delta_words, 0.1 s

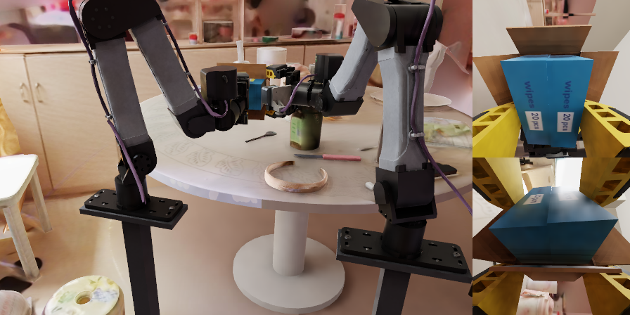R 73 237 970, -84 3 54, -3 -100 2, 72. L 9 240 931, 20 -1 98, 0 -100 -1, 66. Camera 430, 0 41 91, 100 0 0

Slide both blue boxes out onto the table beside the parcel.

R tipaway 0 close 39 L left 1 down 3 near 3 tipnear 1 close 41
